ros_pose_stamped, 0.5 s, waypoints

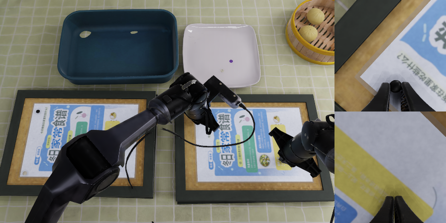R 254 -309 42, 9 0 -100, -73 -68 -7, 0. L 366 -87 43, 17 -17 -97, -73 -69 0, 9. Camera 3 -7 866, 41 1 -91, 2 -100 0
right_pose: {position: {x: 0.2541, y: -0.3090, z: 0.0418}, orientation: {x: -0.916, y: 0.399, z: -0.042, w: 0.019}}
right_gripper: {position: 0.0000}
left_pose: {position: {x: 0.3658, y: -0.0868, z: 0.0434}, orientation: {x: 0.912, y: -0.393, z: 0.112, w: 0.048}}
left_gripper: {position: 0.0088}

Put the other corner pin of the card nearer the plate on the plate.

right_pose: {position: {x: 0.2527, y: -0.3088, z: 0.0355}, orientation: {x: -0.915, y: 0.402, z: -0.033, w: 0.017}}
left_pose: {position: {x: 0.3658, y: -0.0868, z: 0.0684}, orientation: {x: 0.912, y: -0.393, z: 0.109, w: 0.045}}
left_gripper: {position: 0.0000}
